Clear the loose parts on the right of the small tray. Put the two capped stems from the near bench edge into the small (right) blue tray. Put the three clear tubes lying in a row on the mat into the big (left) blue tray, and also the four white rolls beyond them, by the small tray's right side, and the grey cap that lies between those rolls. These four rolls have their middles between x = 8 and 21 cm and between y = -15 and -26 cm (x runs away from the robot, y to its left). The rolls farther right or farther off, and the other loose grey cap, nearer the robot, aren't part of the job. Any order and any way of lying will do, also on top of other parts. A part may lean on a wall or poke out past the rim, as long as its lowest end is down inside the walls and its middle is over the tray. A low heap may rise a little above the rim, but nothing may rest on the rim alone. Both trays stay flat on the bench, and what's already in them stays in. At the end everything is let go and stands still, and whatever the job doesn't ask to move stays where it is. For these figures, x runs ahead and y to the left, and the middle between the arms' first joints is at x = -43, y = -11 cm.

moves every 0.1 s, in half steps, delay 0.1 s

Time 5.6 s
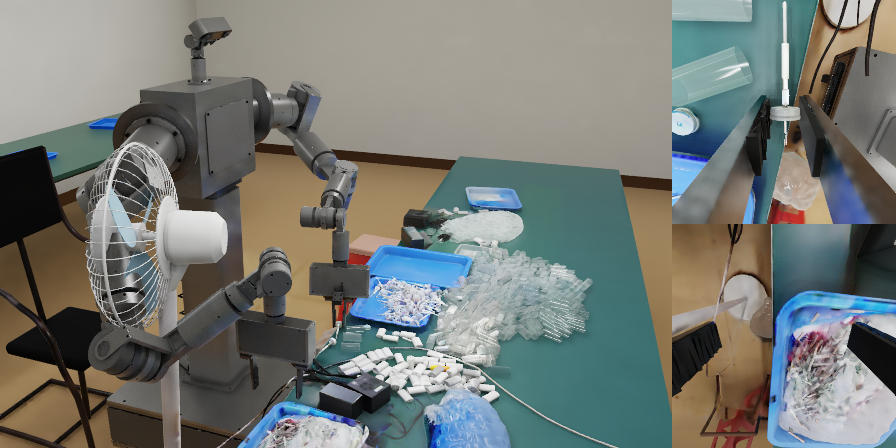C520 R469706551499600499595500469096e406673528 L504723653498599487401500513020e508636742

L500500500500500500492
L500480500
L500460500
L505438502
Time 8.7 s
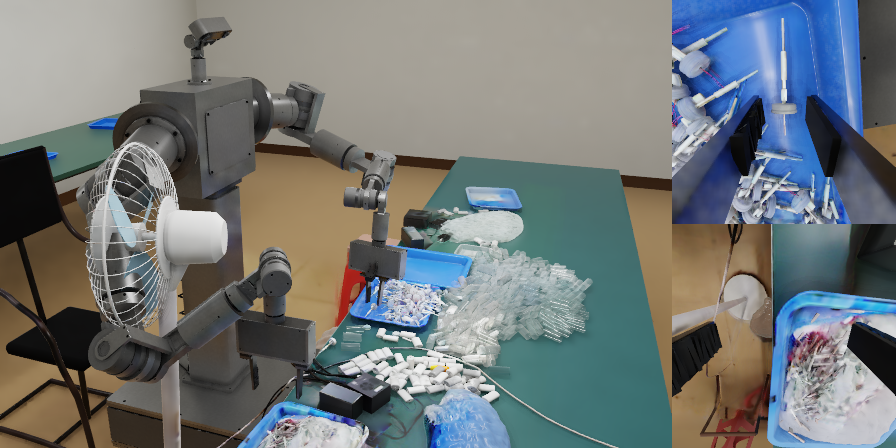C520 R469706551499600499595500469096e406673528 L529718679493599488413500550030e540634768

hold
L500480500
L500460500
L500438494
L497420491
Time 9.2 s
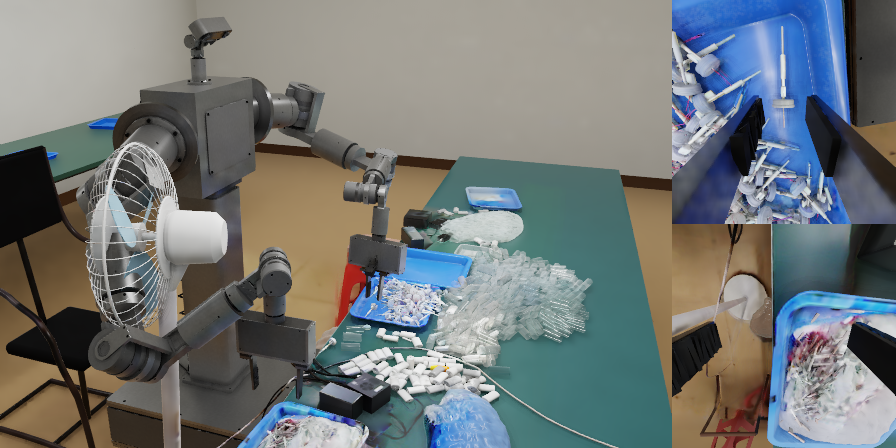C520 R469706551499600499595500469096e406673528 L529712679493599488413500550030e541632768

L497452492
L499490496
hold
hold
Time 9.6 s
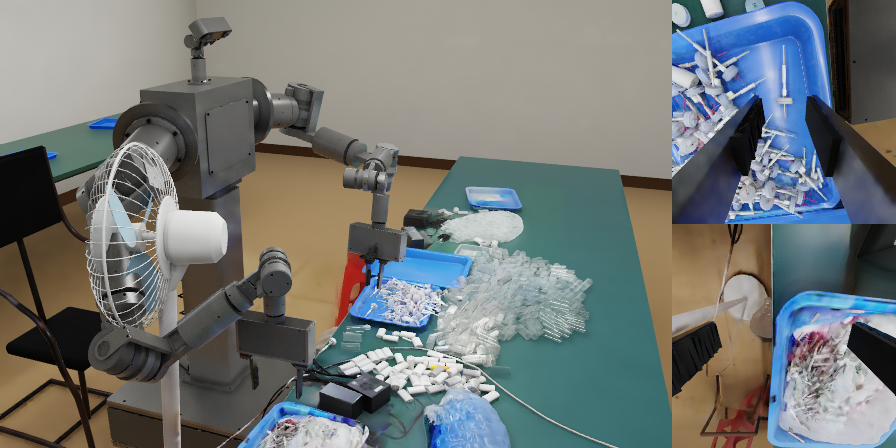C520 R469706551499600499595500469096e406673528 L528704678493599488413500550030e541627766

L488504485497502503500e494504494
L458516447486508514500e479516482
L422528403473514525500e461532469
L403532373464512530500e445544458
L400528360458508530500e433550456
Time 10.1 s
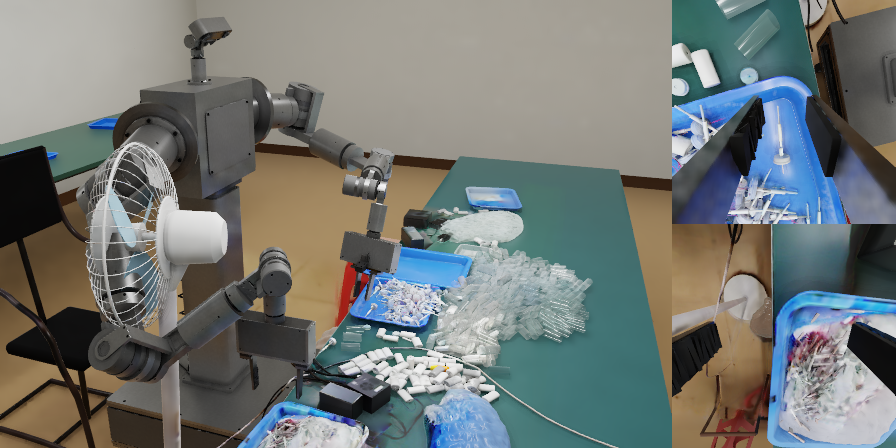C520 R469706551499600499595500469096e406673528 L517708661479594473417497556030e536632762

L414522363456504525500e427548458
L434516381460500519500e432542465
L455512412468496512500e444532474
L477508449483496506500e467518486
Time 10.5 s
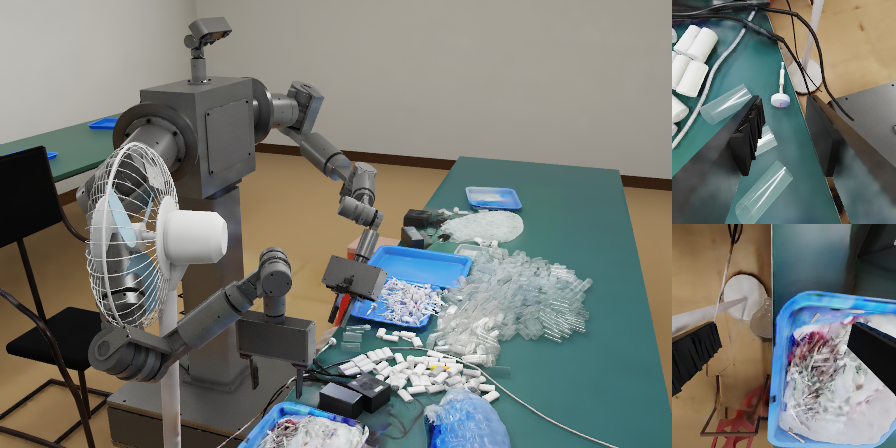C520 R469706551499600499595500469096e406673528 L500712633464576446418502558030e522641754

L490504484e487506492
L497498497
hold
hold
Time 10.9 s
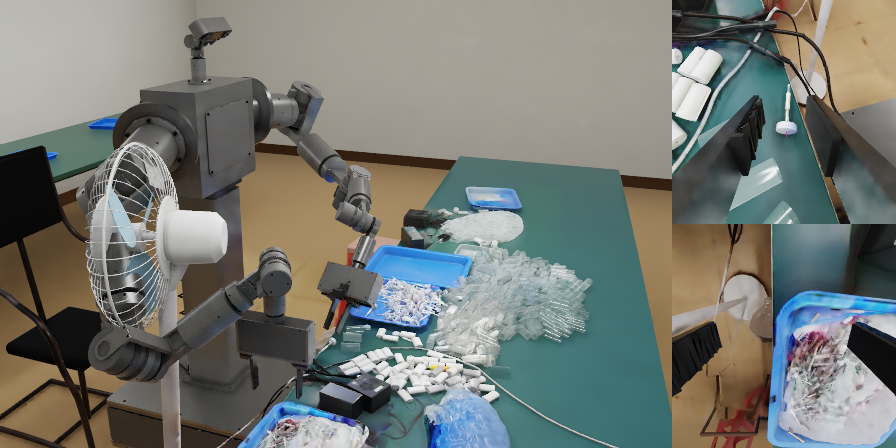C520 R469706551499600499595500469096e406673528 L498712629463572442418503557030e518643752

hold
L500512500
L500524500498498501500
L498528501
L501528502
L498520501
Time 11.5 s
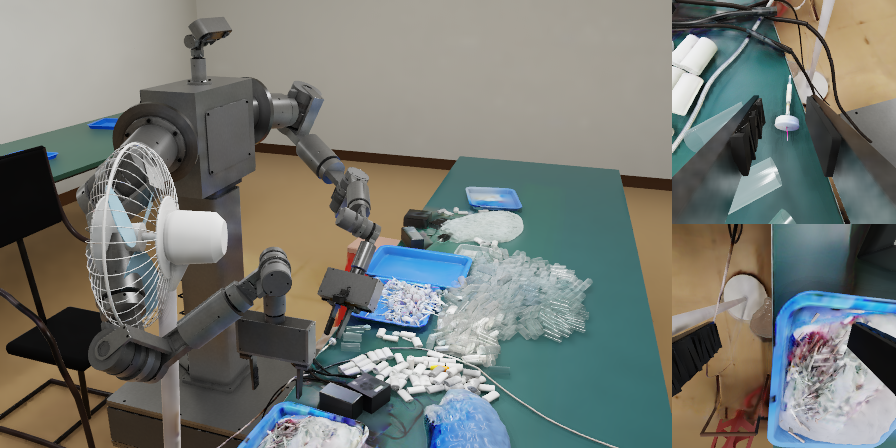C520 R469706551499600499595500469096e406673528 L499717629463572441417504556030e516645752

L497516499
L500516500
L500512500
L500508500
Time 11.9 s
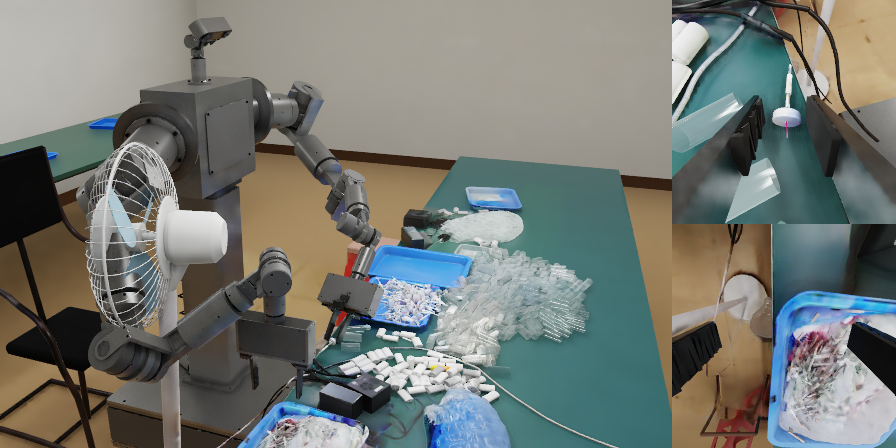C520 R469706551499600499595500469096e406673528 L499721629463572441417504556030e513646751

L497502499500498500481
L498500501500498500481
L501502502502500499491
L500502500502500499491
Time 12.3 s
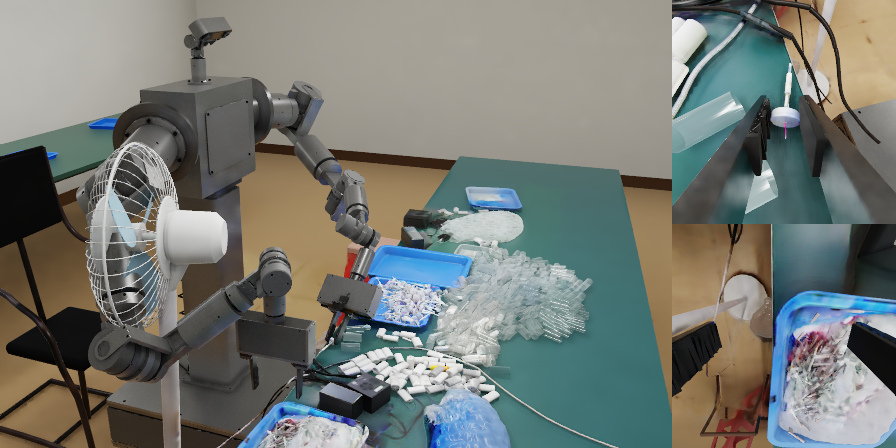C520 R469706551499600499595500469096e406673528 L498721629463572441417503555020e513647751

L500500500499500498492
L500480500
L499460503
L504438505
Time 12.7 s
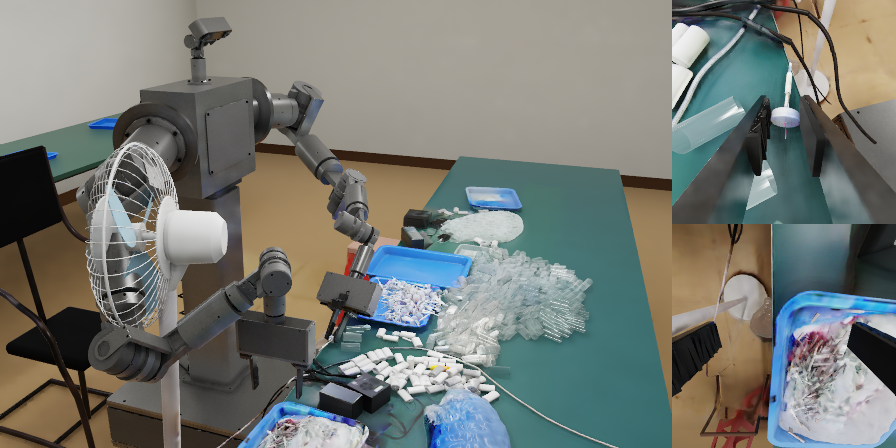C520 R469706551499600499595500469096e406673528 L498719629464572441417503555020e516645752

L510420509e560456519
L518410525500498500490e579450537
L528406541500494500490
L520448525
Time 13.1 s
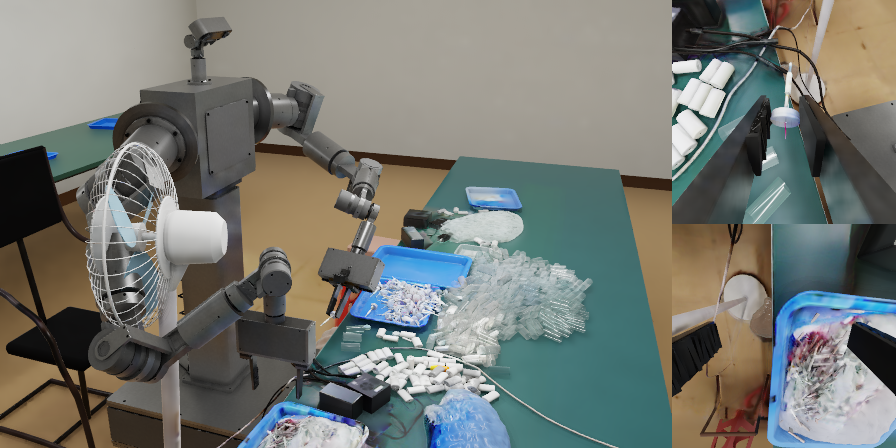C520 R469706551499600499595500469096e406673528 L500701633464572441416503554020e528638757

L506490504
L498500501
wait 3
L510504509e508502510
L536518536499498498490e529510538
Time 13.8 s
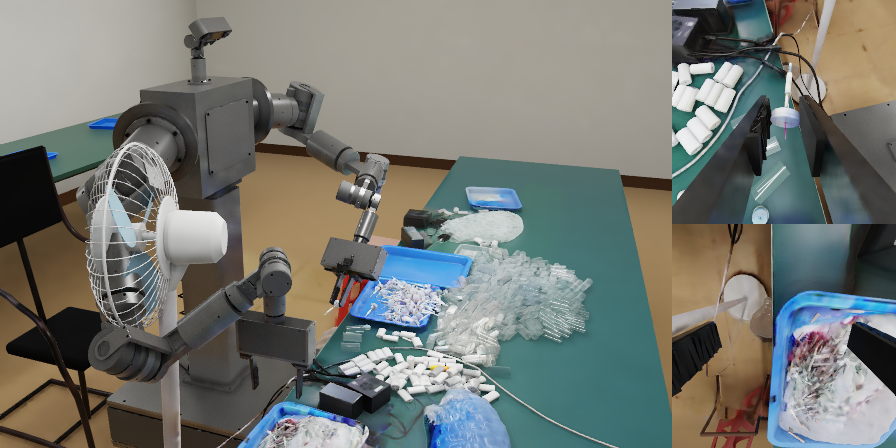C520 R469706551499600499595500469096e406673528 L502697635465572440415503553020e534636763

L566532570499496498490e551520575
L584542602500492500490e564524607
L586546626502492499490e567524631
L579544642502492499490e558520643
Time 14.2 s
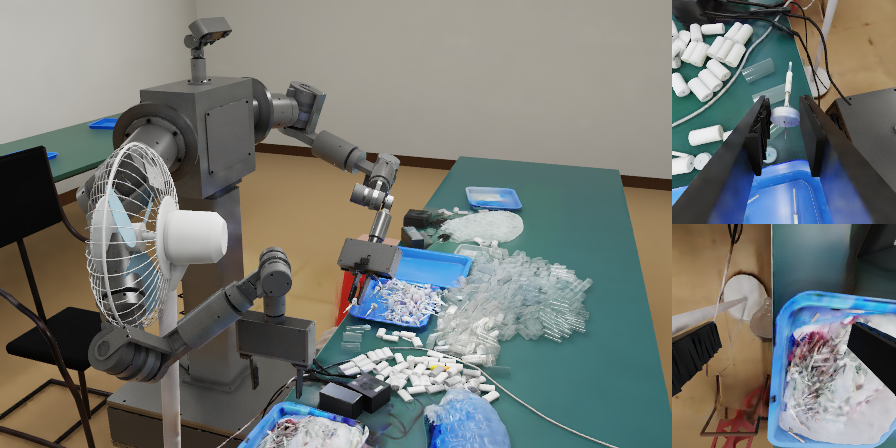C520 R469706551499600499595500469096e406673528 L516704653468572438413504550020e544639780

L566536640500492500490e547516647
L549528629500492500490e531510633
L531518604501494502490e519504606
L516512562e510500562
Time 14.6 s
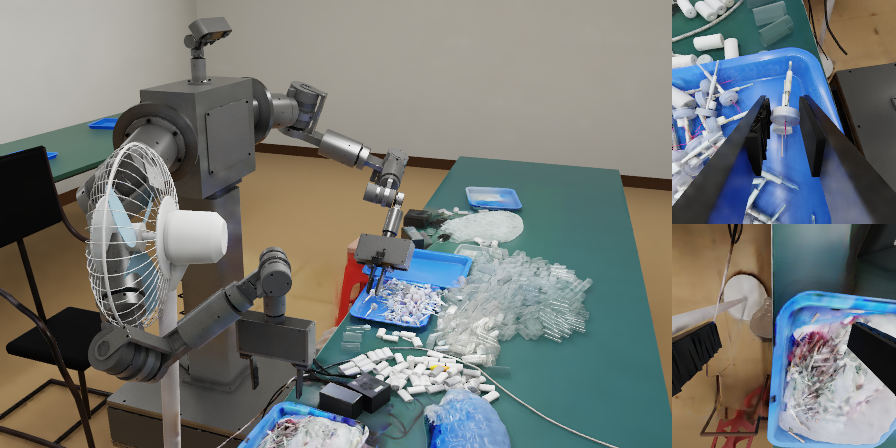C520 R469706551499600499595500469096e406673528 L528710681471572437411504545020e554642807

L506504521e502500523
L499500504
hold
hold
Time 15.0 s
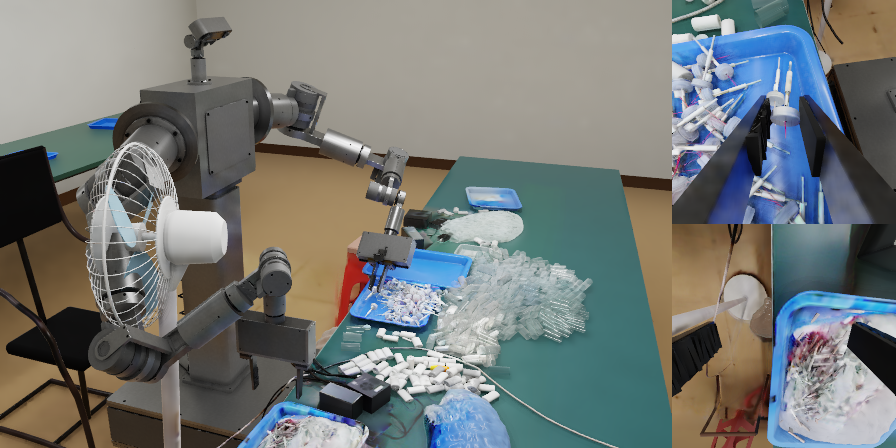C520 R469706551499600499595500469096e406673528 L530711686471572437411503545020e554643814

hold
L500512500
L500524500
L498522501
L498518501
L498516501
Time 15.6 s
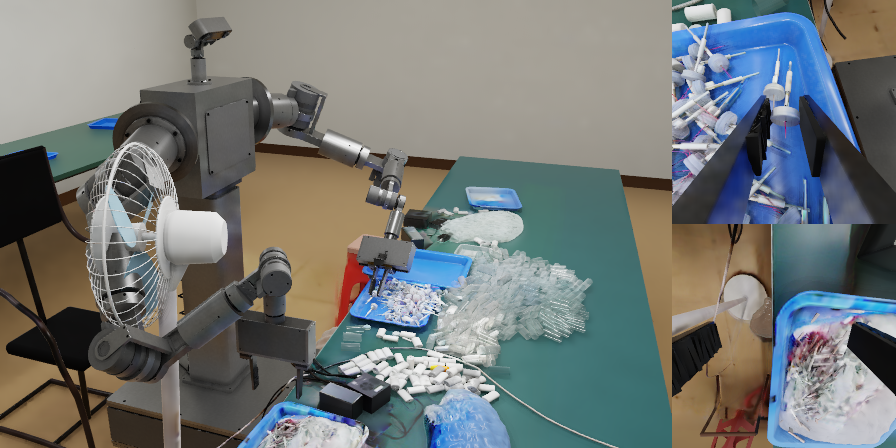C520 R469706551499600499595500469096e406673528 L530715686471572437410503544020e554644814

L498508501500500500514
L500502500500500500510
hold
hold
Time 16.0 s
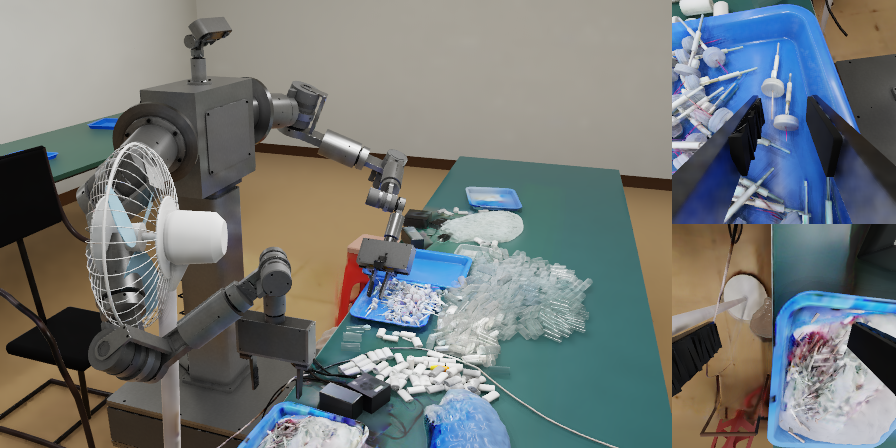C520 R469706551499600499595500469096e406673528 L530717686471572437410503544030e553645814

hold
hold
L498480501
L500460500
L500436494500500500528
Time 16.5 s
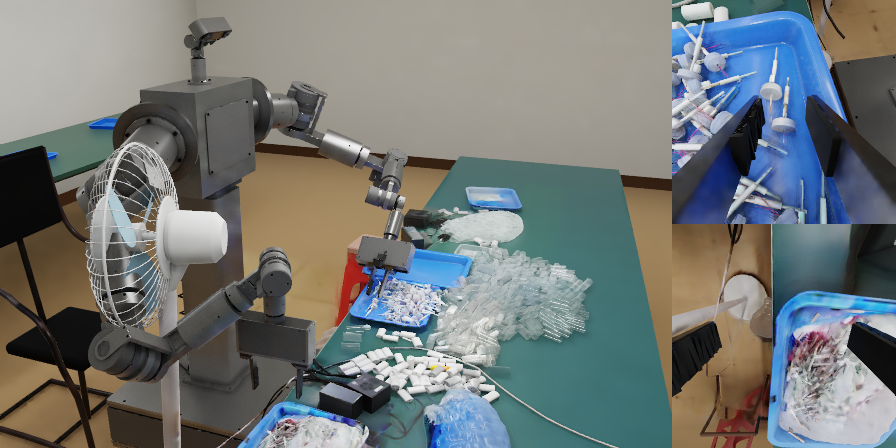C520 R469706551499600499595500469096e406673528 L529714687471572437411503545030e554644814

L498418490500500500529
L502452493497500499506
L501490497
hold
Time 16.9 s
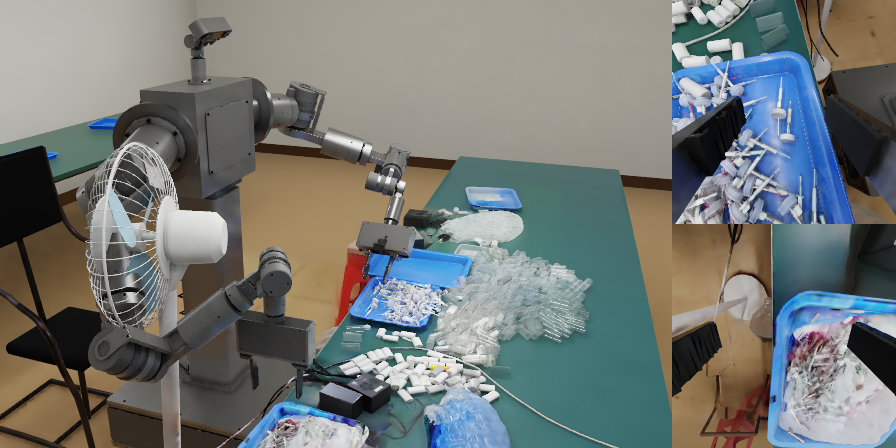C520 R469706551499600499595500469096e406673528 L529703685471572437411504545058e556639814

hold
hold
L502502493502498499500e498500490
L508508474506494500500e494504466
L511516449512490498500e485508435
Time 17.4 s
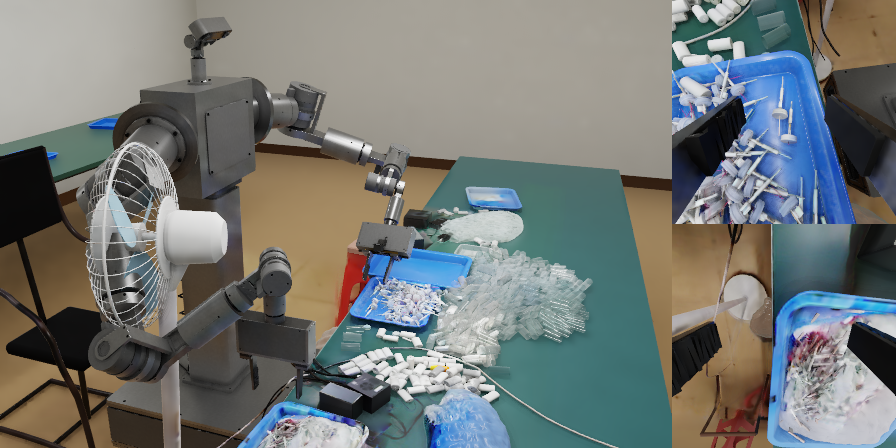C520 R469706551499600499595500469096e406673528 L530703684473573437410503543058e555639811

L510520428516486496500e476512409
L505522415516482498500e463514392
L498520407518478498500e449514378
L489518406522474496500e433512369
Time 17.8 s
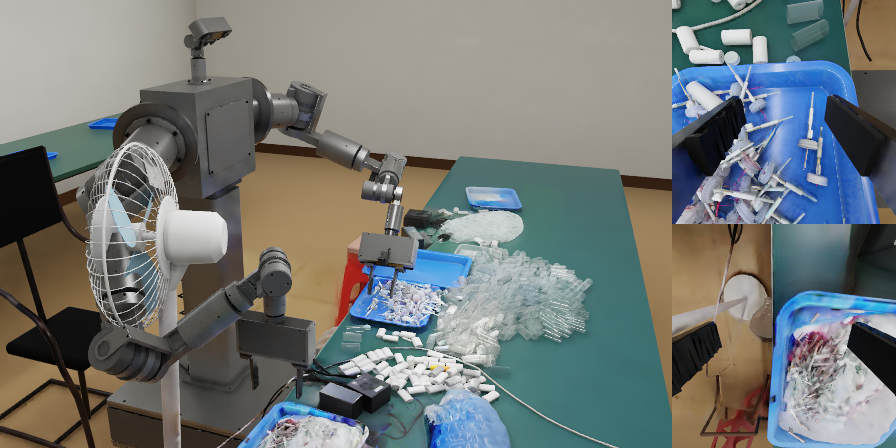C520 R469706551499600499595500469096e406673528 L533708668482581444405501531058e549641791

L474516411523470498500e419508370
L461512421523468500500e408504376
L451510435522468501500e402500387
L442506451519470500500e401496404
